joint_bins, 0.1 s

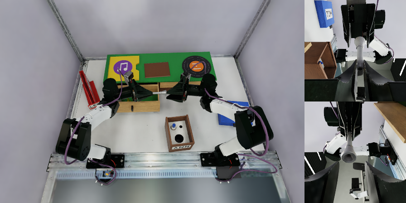R joints 19 85 42 42 -63 88, 268 -37 248, 14 99 -1, -2 -1 -100, 45. L joints -16 79 38 39 57 -87, 274 57 253, 28 -96 -1, 0 -1 100, 10. Camera -178 35 956, 50 1 -87, -1 -100 -2

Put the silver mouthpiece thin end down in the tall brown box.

130 129 129 128 130 128 126 128 128 128 128 128 128 0
